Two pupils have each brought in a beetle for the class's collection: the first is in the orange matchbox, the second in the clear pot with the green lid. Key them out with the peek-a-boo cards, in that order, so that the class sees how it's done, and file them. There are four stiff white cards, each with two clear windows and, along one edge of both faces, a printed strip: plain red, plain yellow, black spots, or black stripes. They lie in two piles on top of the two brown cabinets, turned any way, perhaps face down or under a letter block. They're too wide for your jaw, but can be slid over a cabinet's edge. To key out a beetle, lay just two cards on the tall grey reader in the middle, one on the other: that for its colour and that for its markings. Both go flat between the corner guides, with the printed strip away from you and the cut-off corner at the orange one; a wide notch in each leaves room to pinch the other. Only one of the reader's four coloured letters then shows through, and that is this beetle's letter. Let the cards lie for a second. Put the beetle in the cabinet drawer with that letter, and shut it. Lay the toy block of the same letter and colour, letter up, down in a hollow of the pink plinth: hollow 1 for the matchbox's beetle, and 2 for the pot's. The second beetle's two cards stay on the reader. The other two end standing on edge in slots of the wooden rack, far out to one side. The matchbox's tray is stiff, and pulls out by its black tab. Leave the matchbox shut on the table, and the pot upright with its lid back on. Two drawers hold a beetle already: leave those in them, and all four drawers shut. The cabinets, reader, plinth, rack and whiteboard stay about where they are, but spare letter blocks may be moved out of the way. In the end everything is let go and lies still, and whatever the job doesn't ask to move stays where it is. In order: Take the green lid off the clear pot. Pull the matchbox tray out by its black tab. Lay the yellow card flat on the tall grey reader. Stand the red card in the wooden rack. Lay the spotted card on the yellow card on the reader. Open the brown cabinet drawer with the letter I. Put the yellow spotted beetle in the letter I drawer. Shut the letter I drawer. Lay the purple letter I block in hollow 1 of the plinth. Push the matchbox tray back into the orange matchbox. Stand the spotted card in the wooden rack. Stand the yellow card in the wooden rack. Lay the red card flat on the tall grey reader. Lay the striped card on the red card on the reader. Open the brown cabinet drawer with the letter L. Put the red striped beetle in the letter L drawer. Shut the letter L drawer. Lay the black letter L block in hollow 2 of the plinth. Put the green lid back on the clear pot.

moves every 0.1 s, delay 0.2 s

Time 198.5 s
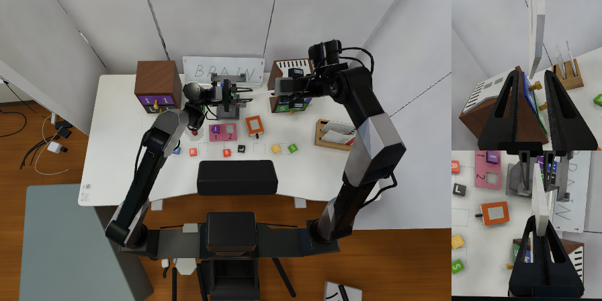C572 R539663351438571531497458591005 L524682360597479491501543410028

R529516507495505493496 L496500501
R533518509495506493496
R533518508494506493496
R534519506493507492496
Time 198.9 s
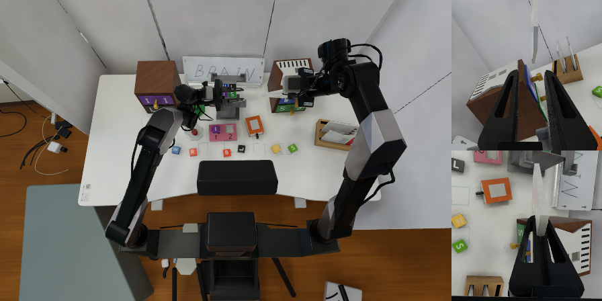C572 R549668353446578532499462592005 L518683362598479493503543410028

R533518506494506493496
R533519504493506493496
R535520504493506493496
R534519503493505493496
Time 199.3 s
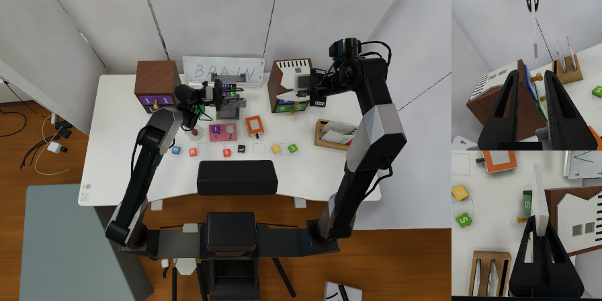C572 R562674355456585530503468595005 L518683362598479493503543410028

R534520502492506493496
R533521501492506493496
R532521500492505494496
R532522499492505494496
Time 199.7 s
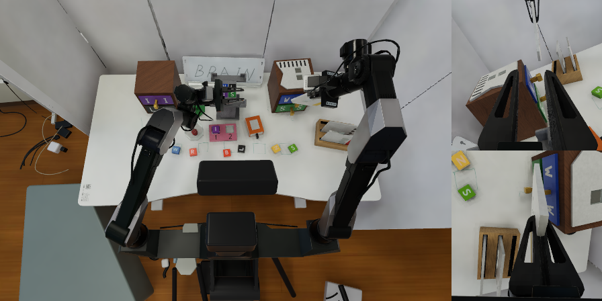C572 R575680356467591525507476597005 L518683362598479493503543410028

R534523499491506493496
R532523498491505493496
R531524499491504493496
R531526498491505493496
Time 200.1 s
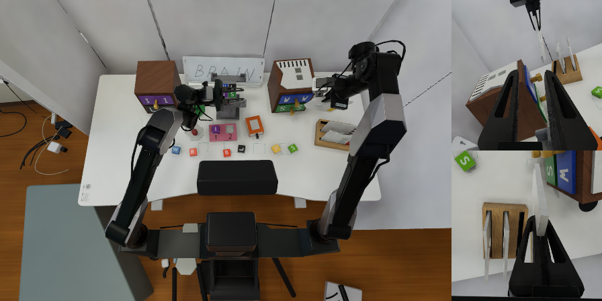C572 R588688357478596519511484598005 L518683362598479493503543410028

R531526498491505493496
R528526498491504493496
R524525499493503494496
R520523499494503495496
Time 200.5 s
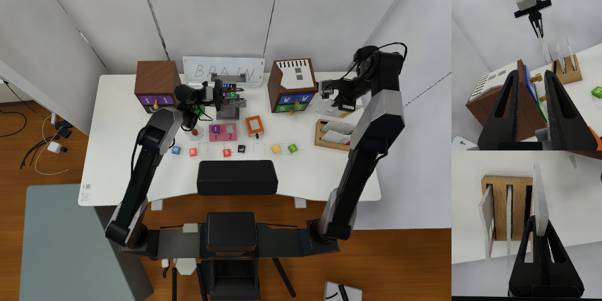C572 R600696357489599510516492598005 L518683362598479493503543410028

R517518498494503496496
R512514498495502497496
R509513498496502498496
R507512498497502498496
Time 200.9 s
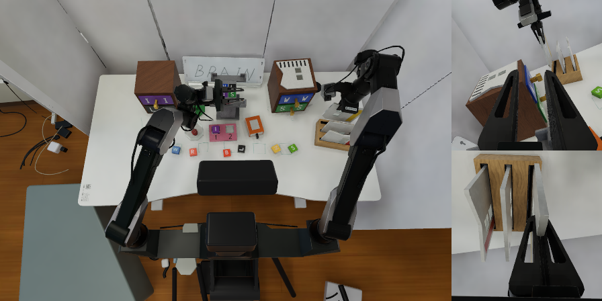C572 R607703357496600504518497598005 L518683362598479493503543410028

R506511498497501498496
R505510498
R505510498498502499496
R505509497498502498496
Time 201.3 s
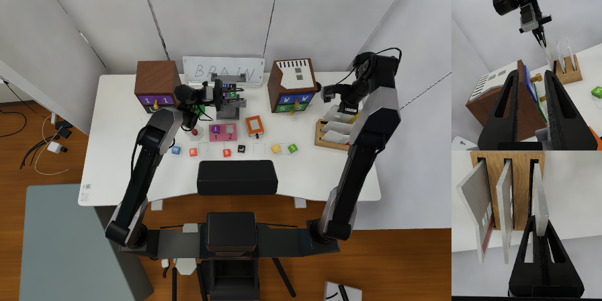C572 R609707357498600502519499598005 L518683362598479493503543410028

R505508497498501498496
R504504497
R503501498
R502500498
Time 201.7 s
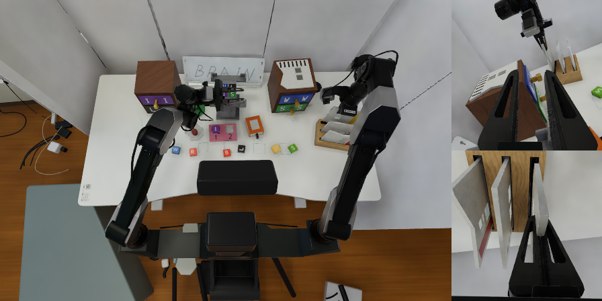C572 R610710357499600500519500598005 L518683362598479493503543410028

R502500498
R502501497
R502501497
R502501498
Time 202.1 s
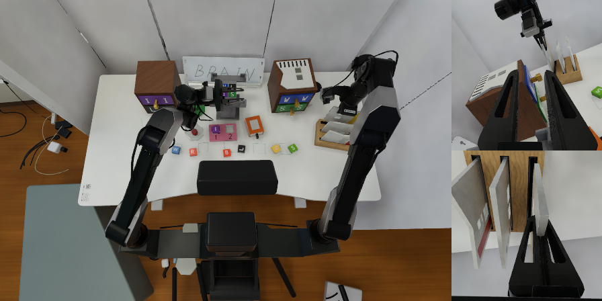C572 R610710357500600501519499598005 L518683362598479493503543410028

hold
hold
hold
hold
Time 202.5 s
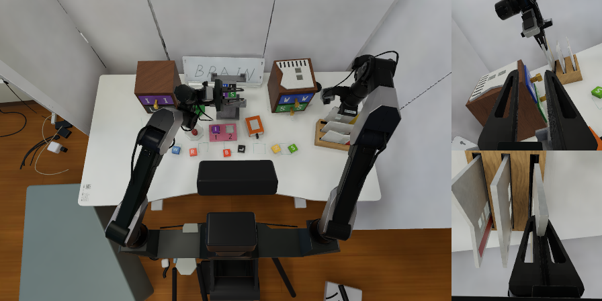C572 R610710357500600500520500598005 L518683362598479493503543410028

R500500499
R500499498
R499502498
R499504499
R498506500
R498507500
R498504500
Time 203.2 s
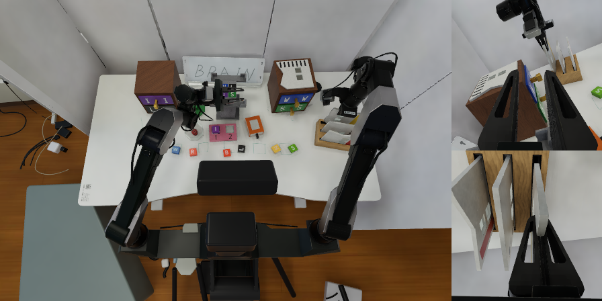C572 R610711356500600500520500598005 L518683362598479493503543410028

R498504499
R498505500
R498507499
R498508499
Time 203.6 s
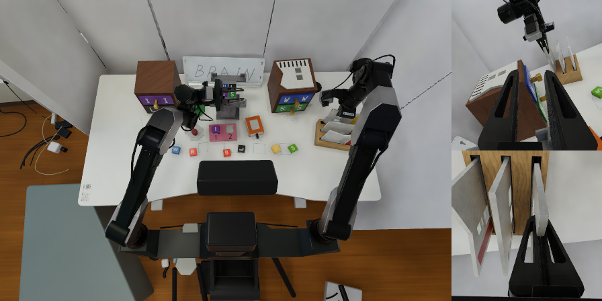C572 R610713356500600500520500598005 L518683362598479493503543410028

R498507499
R498507499
R498507499
R499507499
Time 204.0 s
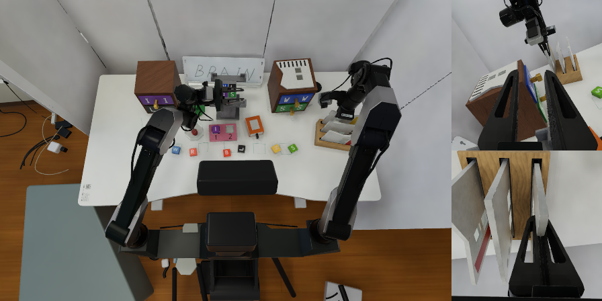C572 R611717356500600500521500598005 L518683362598479493503543410028

R499507499
R498507499
R498505499
R498503499
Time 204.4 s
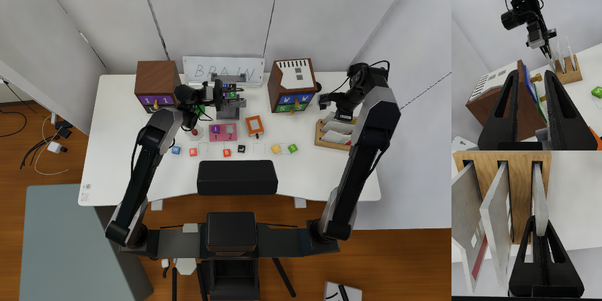C572 R611719356500600500521500598005 L518683362598479493503543410028

R498501500
hold
hold
hold
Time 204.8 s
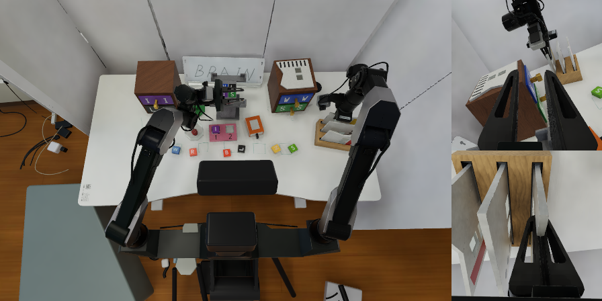C572 R611720356500600500521500598005 L518683362598479493503543410028

hold
R499500500500499501520
R499500500500499501520
R500500500500500500514
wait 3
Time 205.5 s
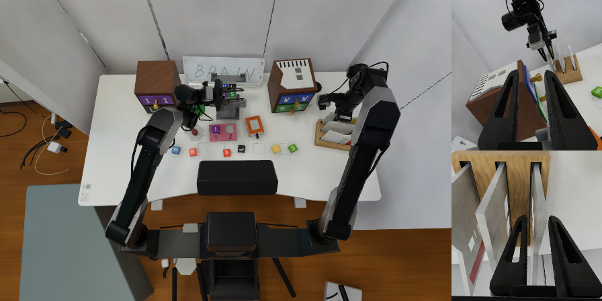C572 R611720356500600500521500598024 L518683362598479493503543410028

hold
R501492499
R502483499
R502472500
R502465500501501499500
R499471488
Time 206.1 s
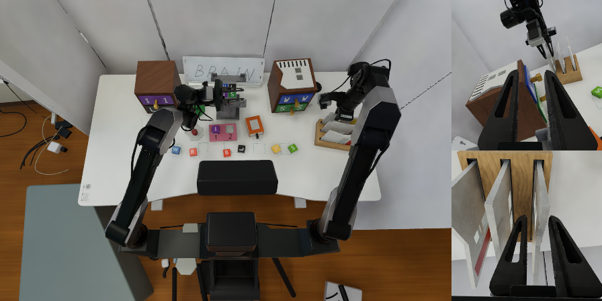C572 R610716356500600499520501598024 L518683362598479493503543410028

R496480476
R495485472500500501500
R496488475
R497496477
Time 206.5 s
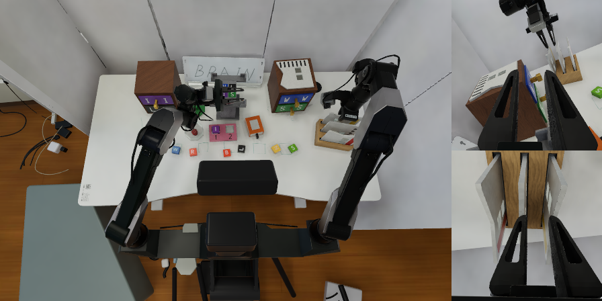C572 R609707350500600498520502598024 L518683362598479493503543410028

R496499477
R497499481
R498499485
R499499492
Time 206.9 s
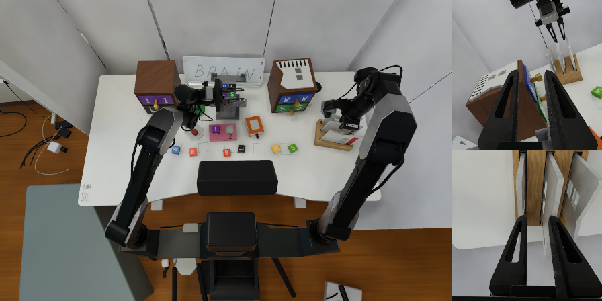C572 R607706341500600499520501598024 L518683362598479493503543410028

R499502496
R499506499
R499508498
R499508498
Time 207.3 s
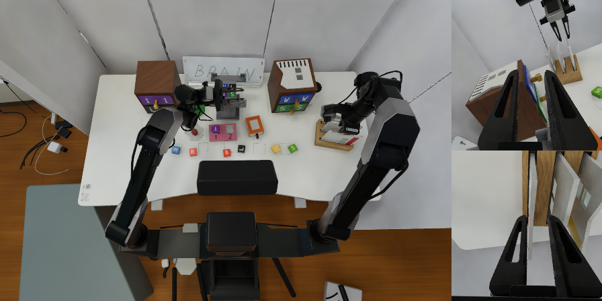C572 R607707338500600500520500598024 L518683362598479493503543410028

R499508498
R498506499
R499503499
hold
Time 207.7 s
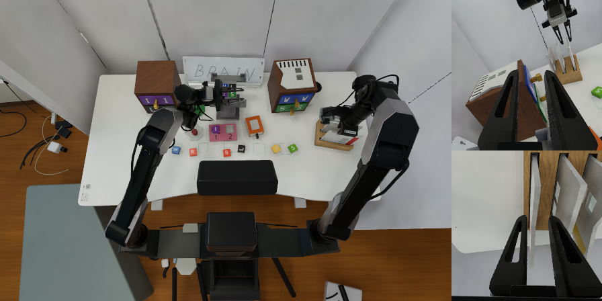C572 R607710338500600500520500598024 L518683362598479493503543410028

hold
hold
R502502499
R504504498
R501511499
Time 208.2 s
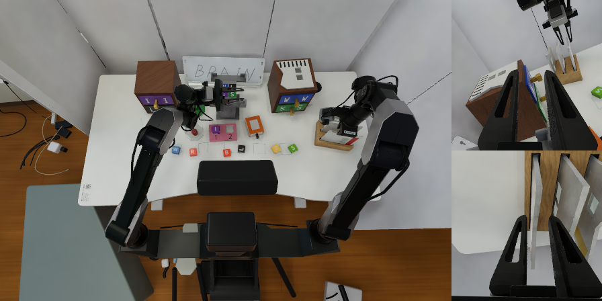C572 R607710338500600500520500598024 L518683362598479493503543410028

R500516500
R499516499
R499511498
R499509499
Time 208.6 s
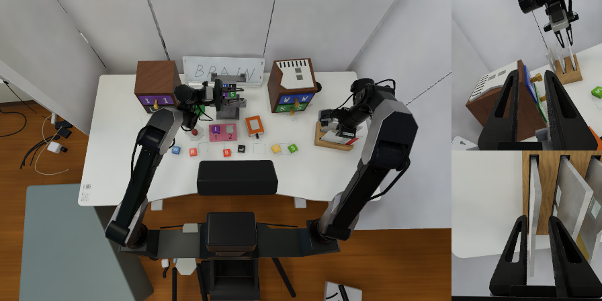C572 R607714338500600501520499598024 L518683362598479493503543410028

R500509500
R500510499
R500510498
R500510499
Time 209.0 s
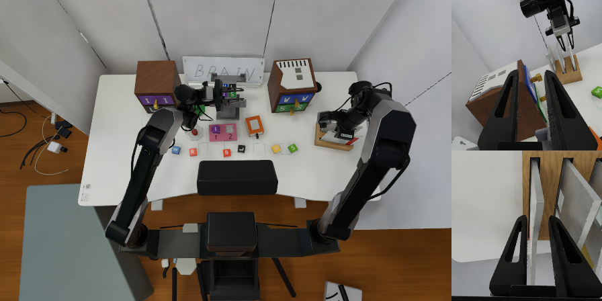C572 R607717338500600501520499598024 L518683362598479493503543410028

R500510499
R500507499
R500503499
hold
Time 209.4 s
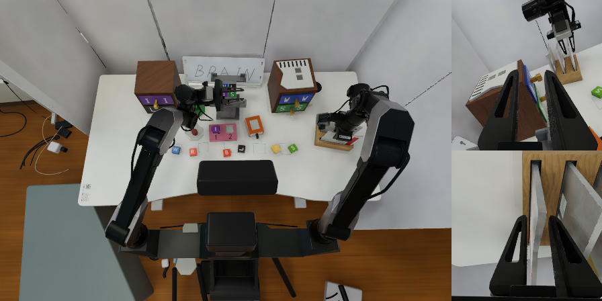C572 R607720338500600501521499598024 L518683362598479493503543410028

hold
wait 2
R500501499499500500476
R500501500499500500476
R501500501500500500490
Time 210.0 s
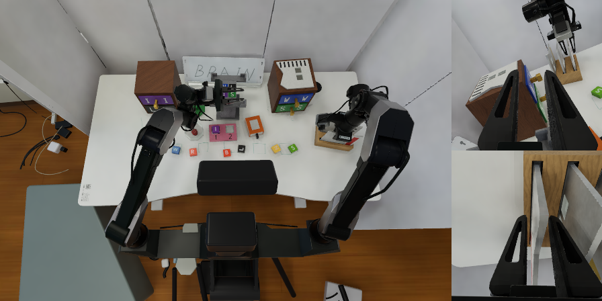C572 R607720337500600500521500598011 L518683362598479493503543410028

hold
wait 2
R500492500 L488502504500498502500
R501484500 L477504507500496504500
R501478501 L466504509500494505500
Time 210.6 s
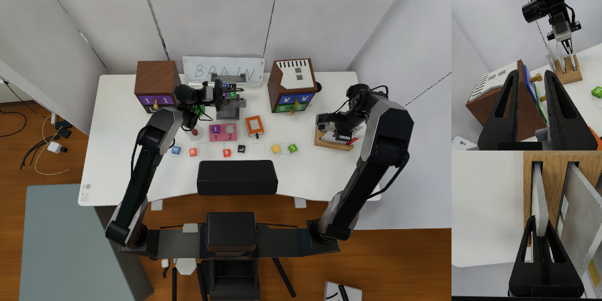C572 R607720338500600500521500598005 L518684361598480493502543410028

R500474500 L461503509500493505500
R500474500502500500496 L461502508500493505500
R490474498505499502496 L461502504500492505500
R480474496507499504496 L460502501500492506500
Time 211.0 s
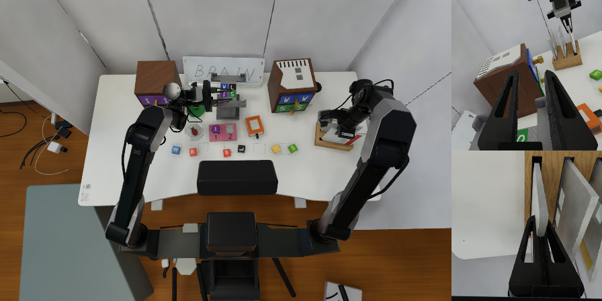C572 R607714338499600499520501598005 L506687364599486499505543410028

R478475495507498504496 L463501499499493505500
R472476495508497506496 L486496501500496503500
R468477495509497508496 L508496502
R467477495510496508496 L519497501500499500500
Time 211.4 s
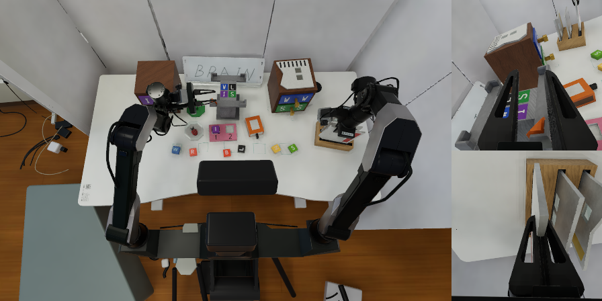C572 R600706336493600506519495598005 L493689364599494509511542410028

R468477498511496508496 L513498500
R467477499511496508496 L505500500
R469480499509496508496
R468480502509495509496
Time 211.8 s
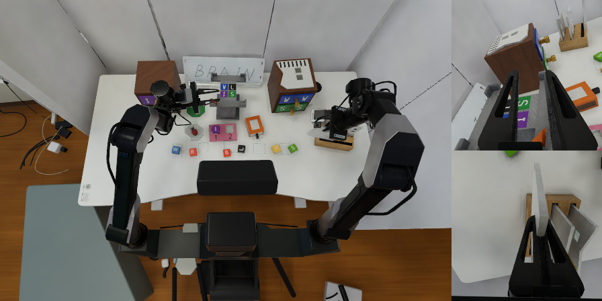C572 R586698335479596518516486598005 L497688364599494509511542410028

R467480505510495509496 L499500502
R470482505509495508496
R470481506508494508496
R469481509508494509496
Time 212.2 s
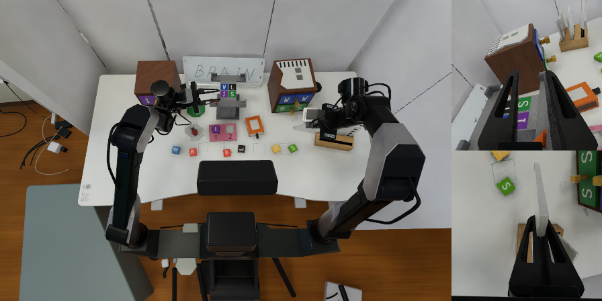C572 R573691336466591526512477597005 L497688364599494510511542410028

R468480512509494509496
R468481512508494509496
R467481513507494510496
R467482514507494509496
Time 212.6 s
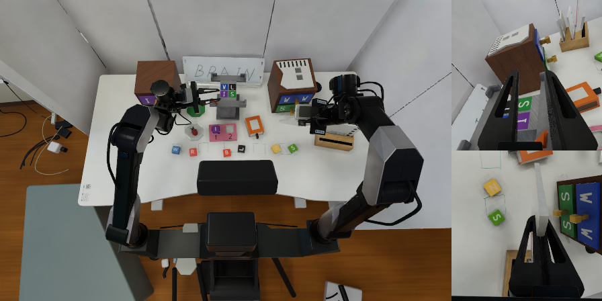C572 R561685339453583530508470595005 L497687364599494510511543410028

R467483513506493509496
R466482512506492510496
R467482513506493509496
R466483513504493509496
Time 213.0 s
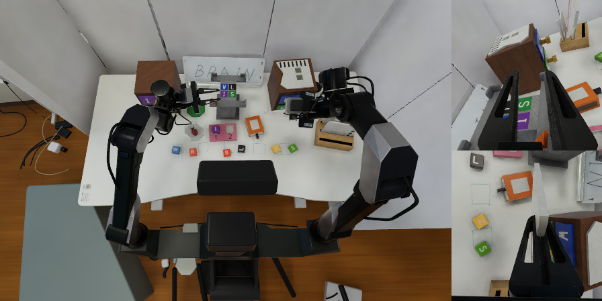C572 R548679344440574531504464593005 L497687364599494510511543410028

R465484513504492509496
R466485513504491509496
R465487514503491509496
R468490514502492508496
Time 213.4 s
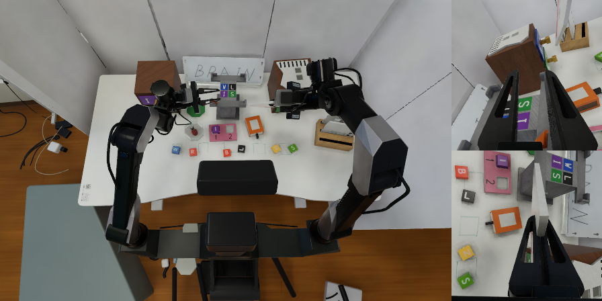C572 R537674348430566528500461592005 L497687364599494510511543410028

R472493512501492506496
R478495510500494505496
R482497510500495504496
R486499508500495503496
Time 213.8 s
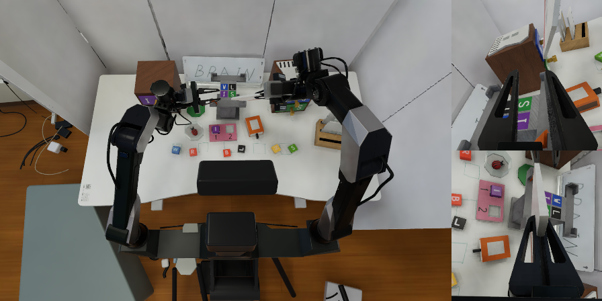C572 R524670353421558521494459591005 L497688364599494510511543410028

R488500507501496503496
R490500506501497503496
R492498505501497502496
R492497505501497502496
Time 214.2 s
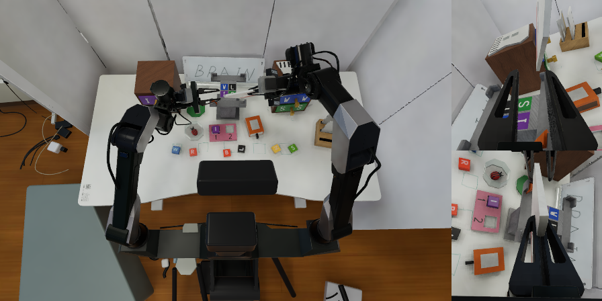C572 R521671356419556517491460591005 L497688364599494510511543410028

R491497504501497502496
R492498504501497502496
R494498502502497502496
R497497501
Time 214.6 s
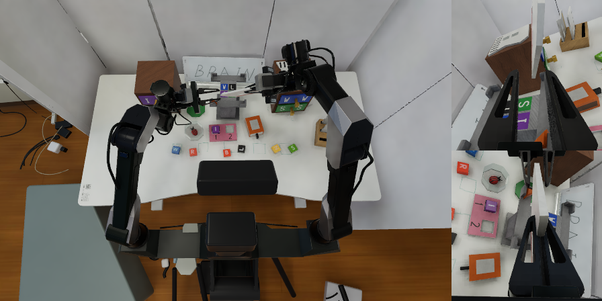C572 R518671358417554514489460591005 L497688364599494510511543410028

R498496500
R498495499
R498495499
R498495499
